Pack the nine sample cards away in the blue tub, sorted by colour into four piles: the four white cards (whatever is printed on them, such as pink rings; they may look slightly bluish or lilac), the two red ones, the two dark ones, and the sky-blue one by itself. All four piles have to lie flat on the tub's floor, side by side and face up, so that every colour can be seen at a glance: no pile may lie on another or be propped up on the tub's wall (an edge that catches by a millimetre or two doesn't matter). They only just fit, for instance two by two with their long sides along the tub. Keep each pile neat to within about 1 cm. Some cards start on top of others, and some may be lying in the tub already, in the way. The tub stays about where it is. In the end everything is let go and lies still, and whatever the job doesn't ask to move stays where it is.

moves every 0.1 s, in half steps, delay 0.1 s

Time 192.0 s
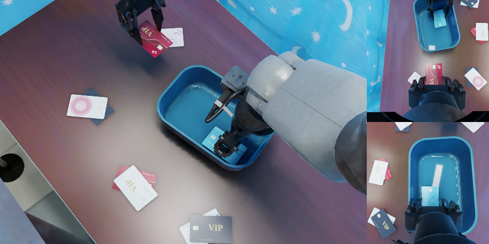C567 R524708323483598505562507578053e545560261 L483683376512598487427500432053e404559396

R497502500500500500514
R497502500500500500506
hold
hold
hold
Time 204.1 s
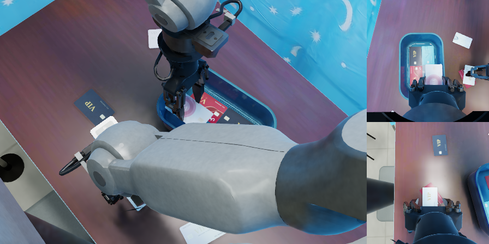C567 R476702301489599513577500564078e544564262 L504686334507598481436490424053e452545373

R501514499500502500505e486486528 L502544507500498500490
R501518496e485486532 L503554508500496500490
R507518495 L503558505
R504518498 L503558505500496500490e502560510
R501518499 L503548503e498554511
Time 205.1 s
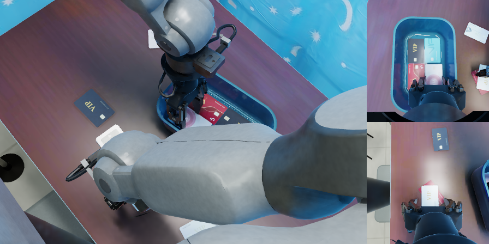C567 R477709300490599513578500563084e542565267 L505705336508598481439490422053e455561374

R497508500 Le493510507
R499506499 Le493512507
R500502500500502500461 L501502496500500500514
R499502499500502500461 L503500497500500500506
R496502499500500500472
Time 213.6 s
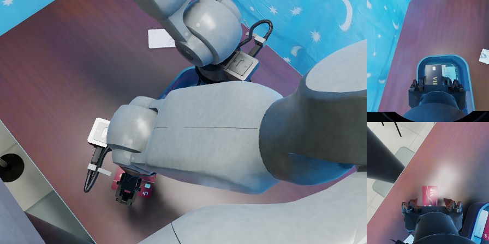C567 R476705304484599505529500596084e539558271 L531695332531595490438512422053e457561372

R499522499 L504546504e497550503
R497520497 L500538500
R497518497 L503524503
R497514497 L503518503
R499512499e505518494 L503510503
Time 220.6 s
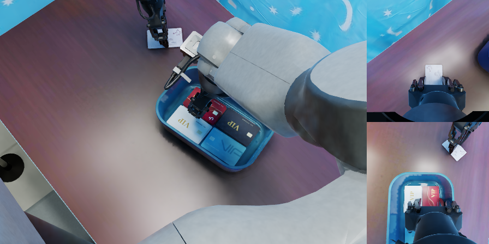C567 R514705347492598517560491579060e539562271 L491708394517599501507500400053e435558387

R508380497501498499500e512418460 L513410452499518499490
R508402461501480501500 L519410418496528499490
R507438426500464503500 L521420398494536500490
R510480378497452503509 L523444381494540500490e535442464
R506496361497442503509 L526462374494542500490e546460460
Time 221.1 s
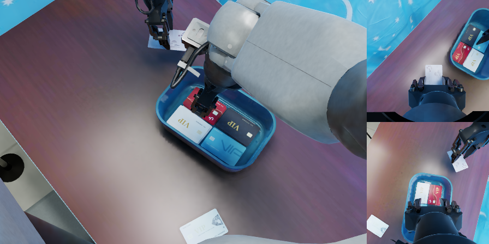C567 R513685336487598515543492590061e542546261 L495688377517598494484497401053e435543383

R506506345495440503512 L523484368495544503490
R505504350495440503507 L525498370496544502490
R504514354493440502509 L526502374496542502490
R501524357493442502506 L521504380495540503490e544524475
R498552373493448502508e515522471 L519502412496530502490e526526489
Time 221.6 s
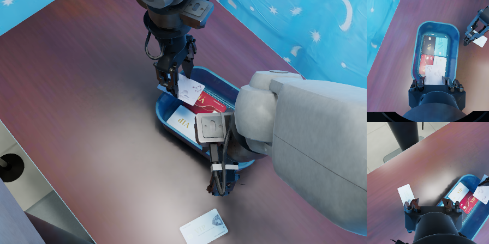C567 R512688299479598501486496599076e544538248 L501685344511598485448493415053e449539373

R498574388494456500505e518546486 L515502438494518500490
R489568416496470504505 L510500474500508500490
R488550436495480503500 L505500494
R497524470497490500500 Le493508507
R498508490 Le492508509
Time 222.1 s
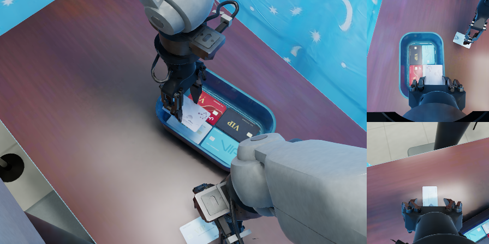C567 R512702277480598491455500590084e547545246 L503686334508598482438491422053e453542371

hold
hold
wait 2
R499504501 L503512503
R499508501 L503526505
R500514503 L505542507499498501490
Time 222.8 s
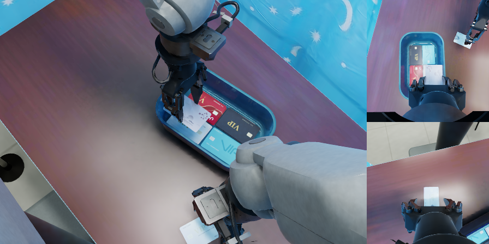C567 R512703277480598490455500589084e547546246 L504687334508598482438491422053e452545372

R500516506 L505552507499496501490
R500518506 L505556507e502558513
R499520504 L503554505e499560513
R500520503 L501544501
R500518503 L501536501
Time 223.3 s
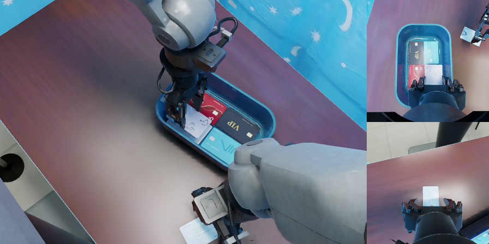C567 R512707278480598490455500589084e547549248 L504700335508598482439490421053e454556374

R500516503 L500526500
R500512503 L499520499
R501510501 L499512499
R501510501 L499508501e492516509
R500508500 L499504501e491512510
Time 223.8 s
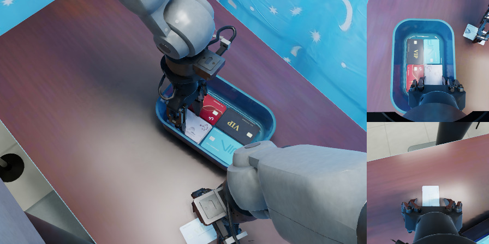C567 R512710278480598490455500589084e547552250 L505705335508598482439490421053e455561373

R499504501
R500502503501500499462 L500500500500498500514
R503502503503500500462 L500502500500498500507
R500500500501500501472
R500500500500502500490
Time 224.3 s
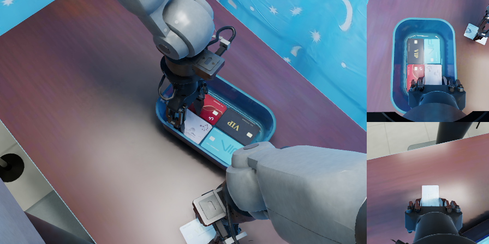C567 R512711278481598490454500589054e547553250 L505705335508598482440490421060e454562375

R499502501500502500493
R499502501500502500493
R500502500500500500493
R500482500 L500480500
R500460500 L500460500
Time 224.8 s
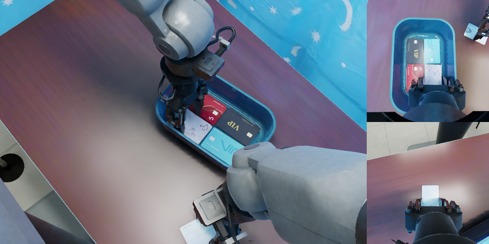C567 R512711278480598490454500589053e547552250 L504705335508598482440490421059e453561375

R499428526500516500490 L501422501
R499408552499530499490 L500398500
R498406589498542496490 L490406520500504497500
R494414609498552496490e491466495 L475428540503504497500
R490440622499556499490e495496512 L454464576504504498509
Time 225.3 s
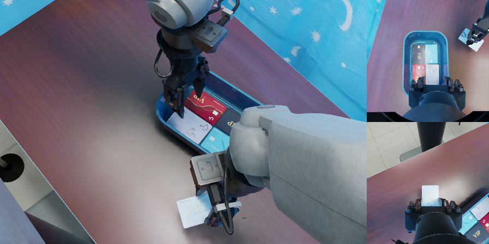C567 R510693289479597492478503598053e545542248 L504685338509598482439491421059e447547378

R489462627497560500490 L442488598505506497509e449456519
R489486624494562500490 L433500614505504497514e446462519
R483500624496560502490 L433498614505504497509
R482506617496558502490 L439498611505502497511
R481506612495556503490 L442498601505504497507
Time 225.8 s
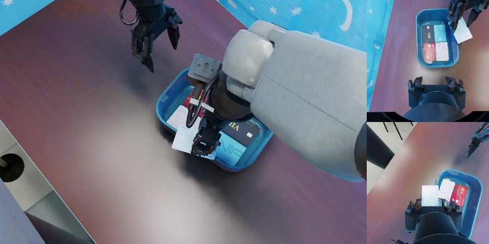C567 R508686320477597501535507593053e544546256 L489682364512598486435497424075e432538383

R485504583497540503490 L458498575504502498507
R488504559499526501490 L471498554504500498500
R493502526499514501490 L489498525e479502508
R496500510 L495500509e488504505
hold
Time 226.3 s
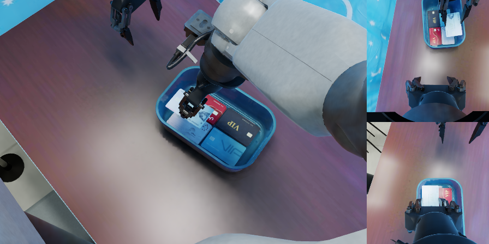C567 R505687336477597505558510581053e542553263 L481682379513598489434500425083e423536386

hold
hold
R500512500
R501524501
R500540500
R500550497
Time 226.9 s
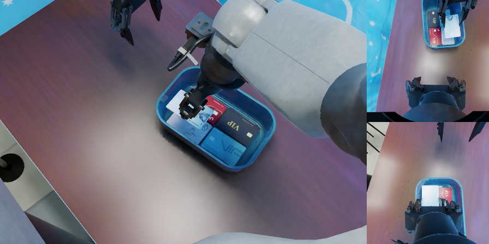C567 R506690336476597505559510580053e542555264 L481682379513598489434500425083e423536386

R497556495500502500490
R497556495
R496546496
R497538497
R497528497
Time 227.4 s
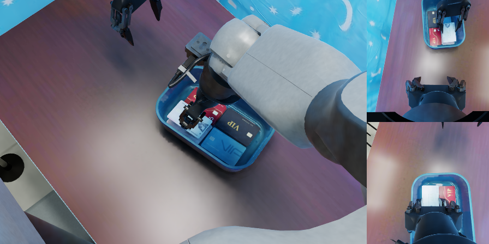C567 R506702336476597506560510579053e542563266 L481682379513598489434500425083e423536386

R497522495
R499512499
R500506500
hold
hold
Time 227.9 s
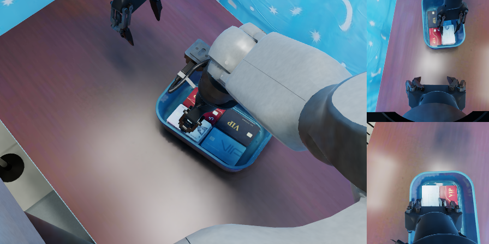C567 R505706335476597506560510579053e542566267 L481682379513598489434500425083e423536386

R499502499500498500514
R499502499500498500507
hold
hold
hold
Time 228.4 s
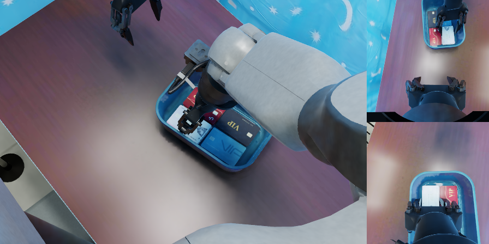C567 R505706335477597506560510580060e542565267 L481682379513598489434500425083e423536386

hold
R500478500
R500458500
R506418502
R509390502
R533402484504508498500
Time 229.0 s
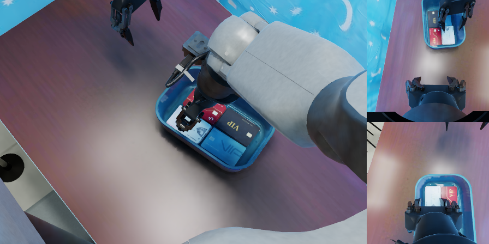C567 R505696334476597504559511580059e543559264 L481682379513598489434500425083e423536386

R554428463504514498500
R582464429503520497508e520448411
R600486415504524496508e520458400
R608496403504526496511
R605494403504526496507
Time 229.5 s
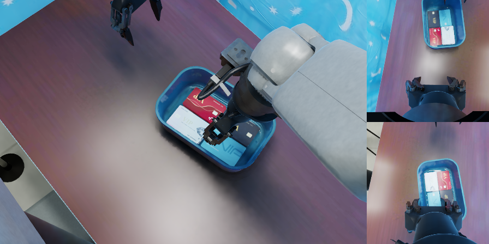C567 R521684320479597510569507572067e547546245 L481682379513598489434500425083e423536386

R605494403504526496509
R605494406505526494506
R602494409504526496509
R595494414505524497506
R573496436504518496506
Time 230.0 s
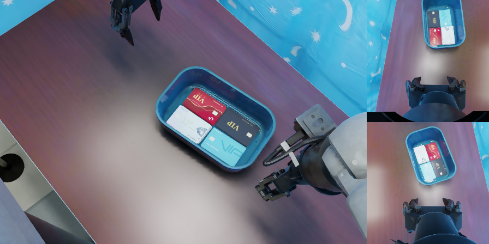C567 R546684297486598517583502556080e548544219 L481682379513598489434500425083e423536386

R551496454503514497500e492494455
R524494482501508499500
R514496494
R504496501
R503496503
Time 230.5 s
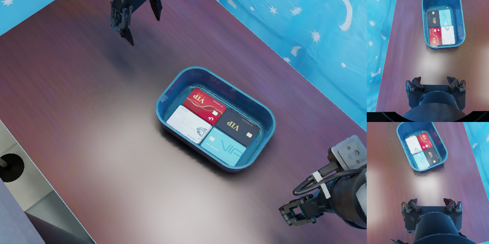C567 R554684288489598519587500550084e547543210 L481682379513598489434500425083e423536386

R503496503
R503496503
hold
hold
hold
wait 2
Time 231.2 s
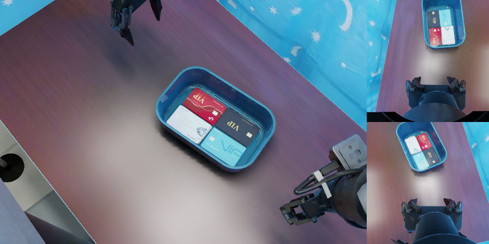C567 R555683289489598519587500549084e547543210 L481682379513598489434500425083e423536386

hold
hold
hold
hold
hold
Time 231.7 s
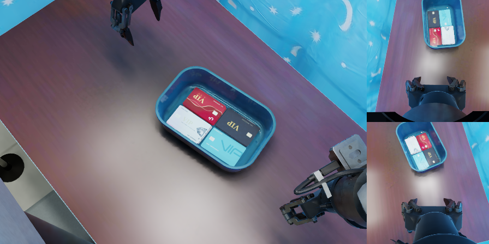C567 R555683289489598519587500549084e547543210 L481682379513598489434500425083e423536386

hold
hold
hold
hold
hold
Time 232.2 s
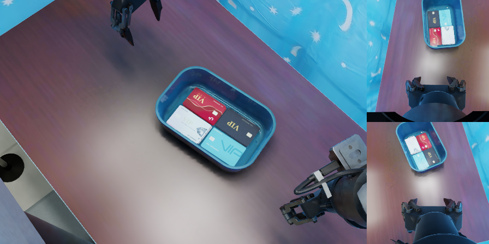C567 R555683289489598519587500549084e547543210 L481682379513598489434500425083e423536386

done
